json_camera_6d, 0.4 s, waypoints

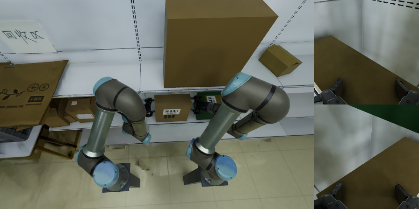R 271 -7 1140, -67 -16 72, 5 97 25, 88. L -23 7 1135, 56 -25 79, -5 -96 -27, 88. Camera 1757, -1 -53 -85
{"right": {"position": [0.271, -0.007, 1.140], "rotation": [0.737, -0.202, 0.645, 0.046, 0.967, 0.251], "gripper": 0.088}, "left": {"position": [-0.023, 0.007, 1.135], "rotation": [-0.824, -0.115, 0.555, -0.047, -0.962, -0.270], "gripper": 0.088}}

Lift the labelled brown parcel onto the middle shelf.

{"right": {"position": [0.266, -0.007, 1.147], "rotation": [0.734, -0.203, 0.648, 0.045, 0.967, 0.252], "gripper": 0.088}, "left": {"position": [-0.024, 0.006, 1.141], "rotation": [-0.821, -0.119, 0.559, -0.046, -0.961, -0.272], "gripper": 0.088}}
